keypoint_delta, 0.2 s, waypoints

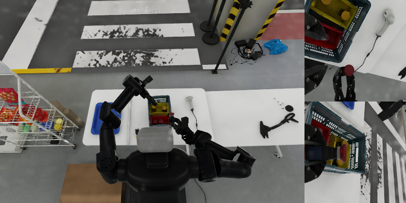R 133 1253 528, -36 55 75, 93 17 33, 29. L -3 1155 626, 60 77 -22, 32 -48 -81, 56. Camera 1489, -2 87 49, 100 2 0

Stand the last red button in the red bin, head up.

R455506528501468516460462507 L501500500503497497499502504
